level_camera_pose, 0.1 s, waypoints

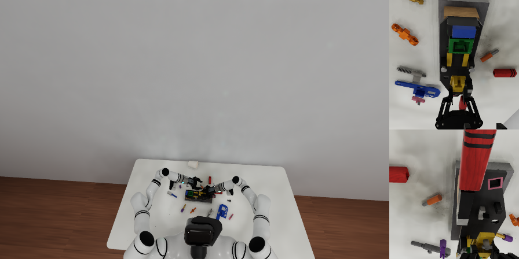R 59 1231 424, -70 71 2, -4 0 -100, 21. L 41 1154 458, 81 59 -4, 8 -4 100, 43. Camera 1338, 0 75 66, 100 0 0
R515808356430571502496500400021 L510789365581559496508496600043

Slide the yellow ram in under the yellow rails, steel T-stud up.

R514809356429571502496500400000 L510789365581559497508495600044
